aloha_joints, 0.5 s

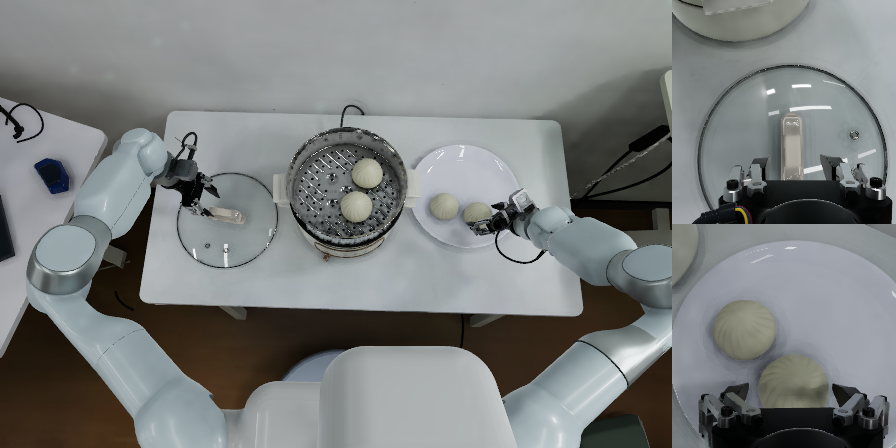R joints 34 39 -122 76 94 -3 -13, 545 -358 42, 41 29 -87, 57 -82 -1, 90. L joints -30 -44 98 -56 -35 -14 62, 536 357 108, -5 -30 -95, -98 17 0, 55. Camera 76 22 1345, 32 1 -95, 2 -100 -1
[-0.525, -0.759, 1.713, -0.985, -0.605, -0.238, 1.090, 0.61, 0.592, 0.678, -2.127, 1.331, 1.644, -0.050, -0.235, 1.00]

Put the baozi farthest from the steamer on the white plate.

[-0.525, -0.759, 1.713, -0.985, -0.605, -0.238, 1.090, 0.61, 0.892, 0.504, -2.038, 1.710, 1.781, -0.350, 0.104, 1.00]
